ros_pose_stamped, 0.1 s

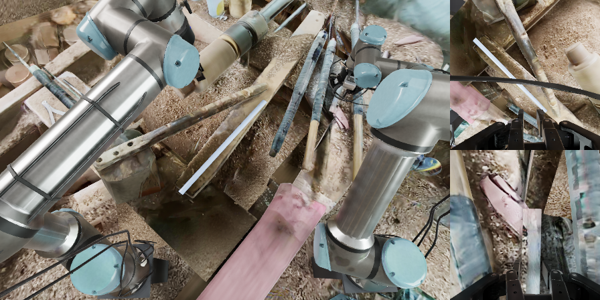R 660 -429 22, 0 0 -100, 43 90 0, 38. L 483 118 386, 4 -27 -96, 99 16 -1, 23. Camera -17 48 968, 42 1 -91, -2 -100 -2
right_pose: {position: {x: 0.6605, y: -0.4292, z: 0.0220}, orientation: {x: 0.219, y: 0.976, z: -0.002, w: 0.001}}
right_gripper: {position: 0.0376}
left_pose: {position: {x: 0.4835, y: 0.1182, z: 0.3860}, orientation: {x: 0.641, y: 0.754, z: -0.093, w: 0.105}}
left_gripper: {position: 0.0234}

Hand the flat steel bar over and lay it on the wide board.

right_pose: {position: {x: 0.6607, y: -0.4293, z: 0.0218}, orientation: {x: 0.219, y: 0.976, z: -0.002, w: 0.001}}
right_gripper: {position: 0.0378}
left_pose: {position: {x: 0.4837, y: 0.1182, z: 0.3859}, orientation: {x: 0.642, y: 0.754, z: -0.093, w: 0.105}}
left_gripper: {position: 0.0260}
